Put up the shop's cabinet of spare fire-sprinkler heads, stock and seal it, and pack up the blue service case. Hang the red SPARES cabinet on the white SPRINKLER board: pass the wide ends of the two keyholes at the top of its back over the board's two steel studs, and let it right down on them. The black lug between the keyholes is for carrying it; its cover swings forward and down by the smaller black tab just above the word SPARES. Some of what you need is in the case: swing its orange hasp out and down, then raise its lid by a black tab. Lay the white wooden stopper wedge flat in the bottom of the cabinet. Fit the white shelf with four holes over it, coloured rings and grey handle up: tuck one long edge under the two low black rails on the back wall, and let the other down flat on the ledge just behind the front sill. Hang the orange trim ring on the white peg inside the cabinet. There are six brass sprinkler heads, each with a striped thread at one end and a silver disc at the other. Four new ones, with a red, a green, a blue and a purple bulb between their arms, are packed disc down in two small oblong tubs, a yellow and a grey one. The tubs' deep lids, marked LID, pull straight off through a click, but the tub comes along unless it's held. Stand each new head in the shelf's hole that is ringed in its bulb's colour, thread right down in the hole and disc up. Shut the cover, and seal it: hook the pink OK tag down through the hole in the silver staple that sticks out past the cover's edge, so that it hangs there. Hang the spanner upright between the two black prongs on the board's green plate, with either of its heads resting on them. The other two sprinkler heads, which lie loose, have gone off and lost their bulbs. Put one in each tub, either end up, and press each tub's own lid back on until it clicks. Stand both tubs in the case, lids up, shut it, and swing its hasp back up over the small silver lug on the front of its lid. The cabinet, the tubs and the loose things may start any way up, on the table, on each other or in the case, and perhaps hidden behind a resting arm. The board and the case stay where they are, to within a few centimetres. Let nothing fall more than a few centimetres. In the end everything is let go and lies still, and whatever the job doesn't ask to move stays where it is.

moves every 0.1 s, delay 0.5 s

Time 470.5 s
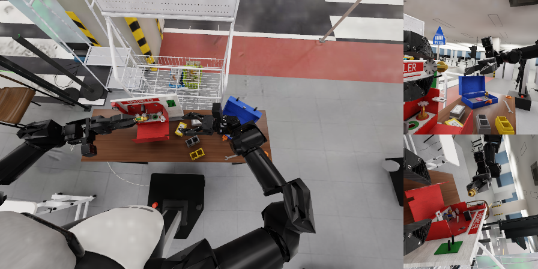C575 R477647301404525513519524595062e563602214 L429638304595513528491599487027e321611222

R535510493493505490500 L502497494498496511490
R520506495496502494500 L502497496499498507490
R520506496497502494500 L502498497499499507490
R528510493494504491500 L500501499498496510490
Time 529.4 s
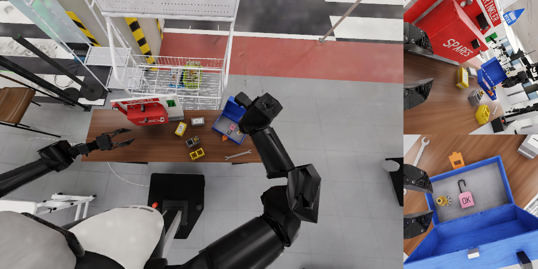C575 R566679305500600500575500566031e558595228 L407677296589526537524542412042e319609217

R499510500
R499508500
R499507500
R500507500
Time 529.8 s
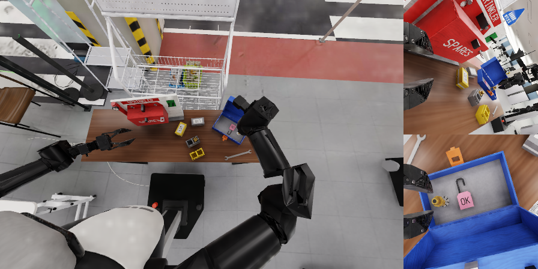C575 R566683305500600500575500566031e558597228 L407677296589526537524542412042e319609217

R499508500
R499505500501500500469
R499502500501499500469
R500500500500500500478
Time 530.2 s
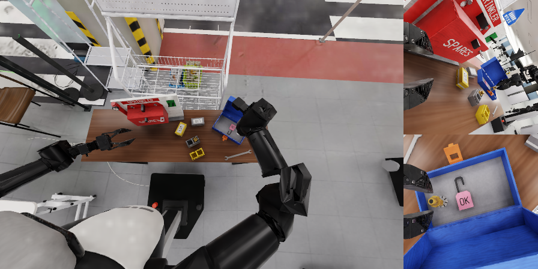C575 R566687305500600500575500566031e557598229 L407677296589526537524542412042e319609217

R501500500500500500485
R501500500500500500485
R500500500500500500485
hold
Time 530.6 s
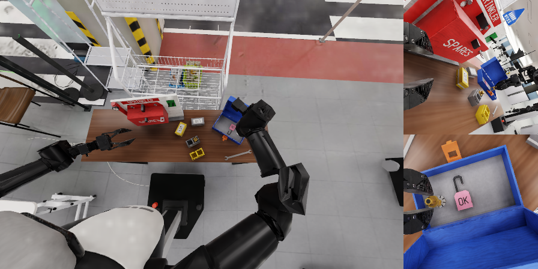C575 R565689305500600501574500567016e557599229 L407677296589526537524542412042e319609217

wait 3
R499481499
R498462499500499500490
R487460497500491501490
R475469491499485503490
R469480486498482504490
R470485487498482504490
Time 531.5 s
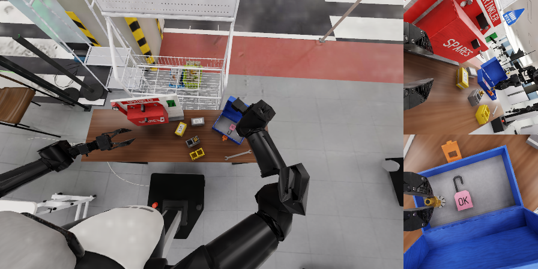C575 R565687304499600500575501567016e558598228 L407677296589526537524542412042e319609217

R481493491499489502490
R481493491499489502490
R474490487498485504490
R480492492499489503490
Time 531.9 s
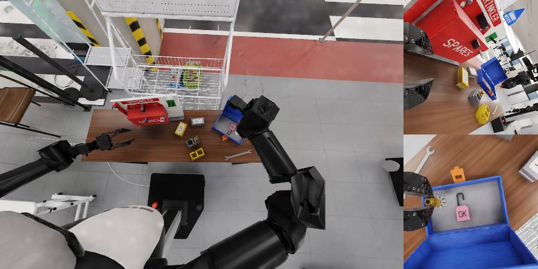C575 R556674300496600498561504579016e561592224 L407677296589526537524542412042e319609217

R481493491499489502490
R473493486498484503490
R481494491499489502490
R481496491499489503490
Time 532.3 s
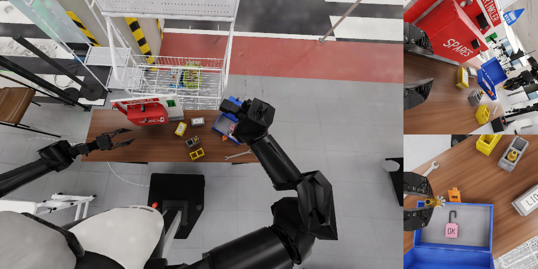C575 R548671296492600494547509588016e563590221 L407677296589526537524542412042e319609217

R474495487498484504490
R481497491498489502490
R481498491498490502490
R471499488498485504490
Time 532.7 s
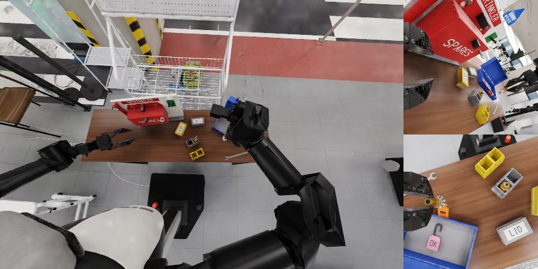C575 R537668292490599490528512595016e564588219 L407677296589526537524542412042e319609217

R478500491499489503490
R480501490498489503490
R473502486498484504490
R479503490498489502490
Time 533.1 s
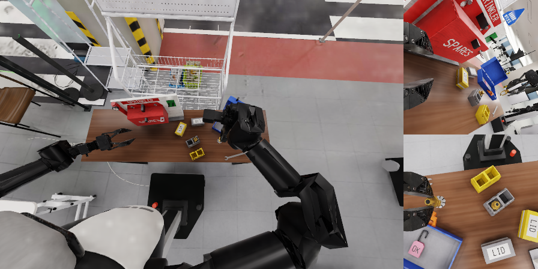C575 R530667288488598486512515598016e565588219 L407677296589526537524542412042e319609217

R479504489498489502490
R472506487498484504490e496499509
R479505489498488503490e497498507
R481503492499489502490
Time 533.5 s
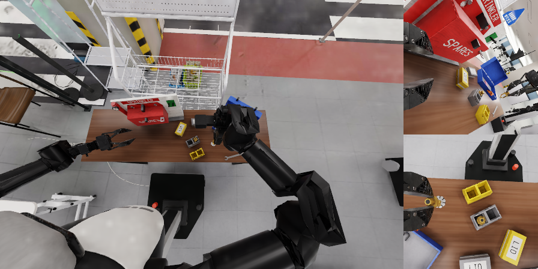C575 R519667283486597481489517598016e564589220 L407677296589526537524542412042e319609217

R474504489498485503490
R479504490498489503490
R483505492499491502490
R482506491499490502490
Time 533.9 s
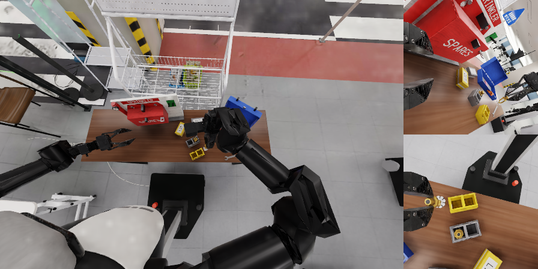C575 R510669278486596475472520594016e562590223 L407677296589526537524542412042e319609217

R481506490498490503490
R486504492498492502490
R492506495499495501490e496497507
R495509497e497496506
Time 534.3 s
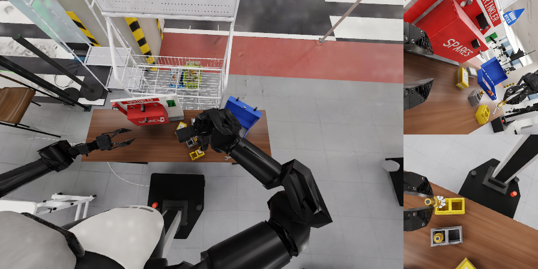C575 R502670275487595472456520588016e561591226 L407677296589526537524542412042e319609217

R498507500500498500490
R497506500
R497506500500499500490
R496507498500498501490
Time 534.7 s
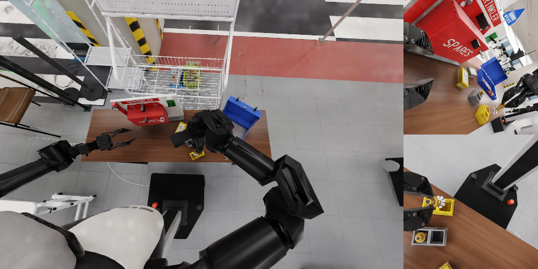C575 R496672272488594469446520582016e559592228 L407677296589526537524542412042e319609217

R496507498
R499505499
R499502500
hold
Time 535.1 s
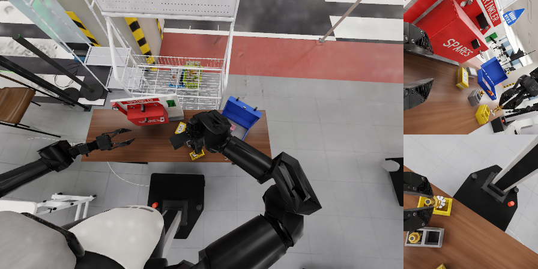C575 R495675271488594468444520580016e558592230 L407677296589526537524542412042e319609217

hold
hold
hold
R500505500499499500490
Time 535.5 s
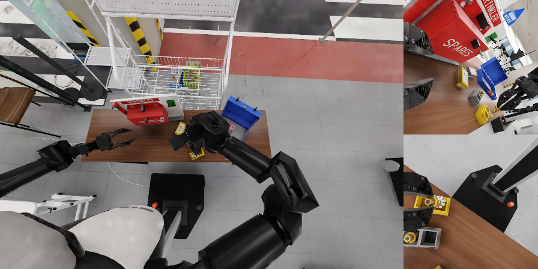C575 R494677271488594468443520580016e558593230 L407677296589526537524542412042e319609217

R500508500499499501490
R500510499498499502490
R500510499
R500506501
R501502503
R501501504
R501501504
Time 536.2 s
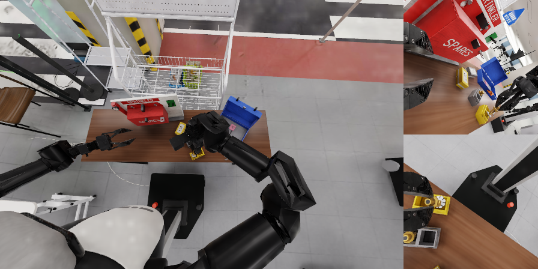C575 R494679271487594467442520579016e557593231 L407677296589526537524542412042e319609217

R500502501503500500490
R499503498505500499490
R500504495506500498490
R499504494506499497490
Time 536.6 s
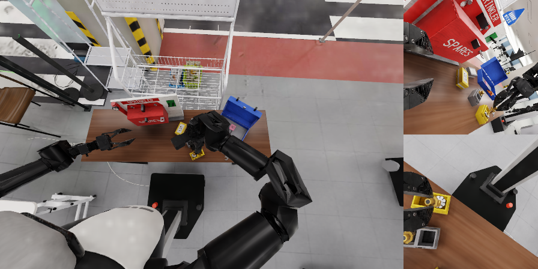C575 R494681272487593466441520578016e557594231 L407677296589526537524542412042e319609217

R499502495503499498490
R499500497
hold
hold
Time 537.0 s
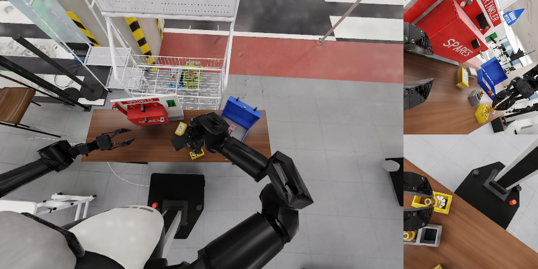C575 R494682272488595471442516579016e557594230 L407677296589526537524542412042e319609217

R500503497508501497490
R499507493515501495490
R495508487514499495490
R495510488512499496490
